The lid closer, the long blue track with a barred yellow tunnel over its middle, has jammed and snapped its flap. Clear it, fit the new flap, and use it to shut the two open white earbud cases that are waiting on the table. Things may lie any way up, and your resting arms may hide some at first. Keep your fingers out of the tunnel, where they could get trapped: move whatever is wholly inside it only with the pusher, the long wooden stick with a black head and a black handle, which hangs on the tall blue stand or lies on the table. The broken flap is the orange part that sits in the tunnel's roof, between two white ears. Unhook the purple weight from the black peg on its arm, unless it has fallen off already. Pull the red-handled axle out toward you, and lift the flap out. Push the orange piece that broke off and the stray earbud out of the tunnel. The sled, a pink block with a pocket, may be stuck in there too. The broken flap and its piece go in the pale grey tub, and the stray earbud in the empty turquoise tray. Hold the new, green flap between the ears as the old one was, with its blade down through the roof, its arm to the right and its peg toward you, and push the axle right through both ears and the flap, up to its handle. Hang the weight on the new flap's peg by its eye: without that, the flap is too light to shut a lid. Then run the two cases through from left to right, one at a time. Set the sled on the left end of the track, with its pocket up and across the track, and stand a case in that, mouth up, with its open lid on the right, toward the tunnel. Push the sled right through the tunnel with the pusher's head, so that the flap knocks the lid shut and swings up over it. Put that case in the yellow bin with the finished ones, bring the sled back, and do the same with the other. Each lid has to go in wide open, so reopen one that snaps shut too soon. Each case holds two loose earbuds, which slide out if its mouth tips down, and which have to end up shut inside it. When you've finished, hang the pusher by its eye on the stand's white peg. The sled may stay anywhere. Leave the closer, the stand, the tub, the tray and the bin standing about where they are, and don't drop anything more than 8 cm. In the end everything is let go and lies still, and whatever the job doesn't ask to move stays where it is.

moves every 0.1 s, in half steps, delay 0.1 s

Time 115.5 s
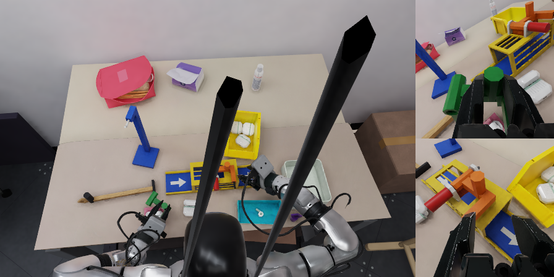C560 R529722347439557556570504571039e579690287 L470726324542515589583533455018e420687268

R470496506508494503500 L586486469510530493490
R477494505507494502500 L565488476507522496490
R481496504507496502500 L565494476507522496490
R483496505507496502500 L572496472506522497490
R479496503506496503500 L586496467509526498490
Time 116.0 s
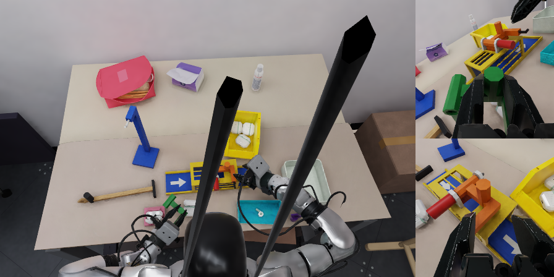C560 R526722348437554556568502573039e578692289 L484725319557509582576533444018e421695269

R483498502504496502500 L562496473507520499490
R486496505504498502500 L562504476506520500490
R484498504507498502500 L570508476506520503490
R483496505507496502500 L586512472506524503490e534578510
R486496502506496503500 L562508478504518504490e528554504
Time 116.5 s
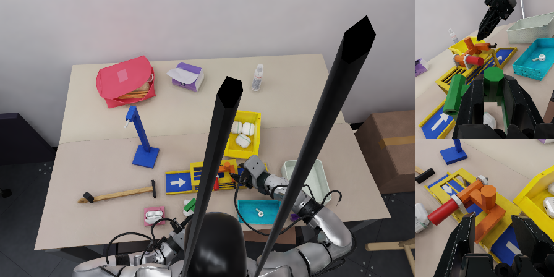C560 R523722349436552557567501574039e577693290 L500726314569505573567535434018e424708271

R486498502 L554518494502514509490
R487496504504498502500 L556528508502510514490
R486496502504496502500 L570538511499510517490
R489496502 L545532505499508514490
R491496502 L526532517496502517490
